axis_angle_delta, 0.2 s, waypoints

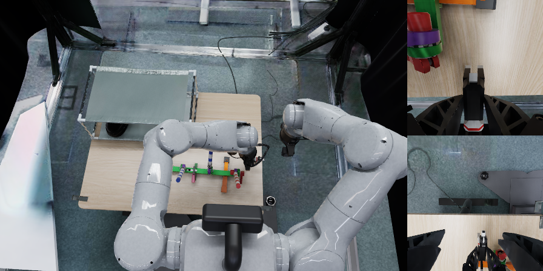R 405 -228 217, 0 -1 -100, -100 1 0, 64. L 384 -128 81, 0 -27 -96, 100 -2 1, 20. Camera -23 53 1304, 38 2 -92, 5 -100 0

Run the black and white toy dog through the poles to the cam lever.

right position: 0.0 0.0 0.0; rotation: 0.03 -0.97 0.25 0.1; gripper: 6.5
left position: 0.4 0.1 -0.8; rotation: 0.93 -0.36 0.04 0.6; gripper: 0.6
